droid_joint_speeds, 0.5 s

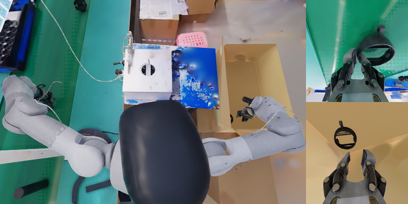R joints 52 -27 -114 -76 42 -3 47, 242 -629 -73, -10 -1 -100, -39 -92 5, 33. L joints 155 32 -83 -49 118 22 56, 327 695 41, 0 0 -100, -43 90 0, 4. Camera 48 3 960, 28 0 -96, 1 -100 0

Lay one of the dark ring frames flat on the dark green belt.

[-0.23, 0.02, 0.18, 0.04, -0.05, 0.03, -0.02, 0.73, 0.10, 0.00, -0.04, 0.03, -0.02, 0.01, -0.03, 1.00]
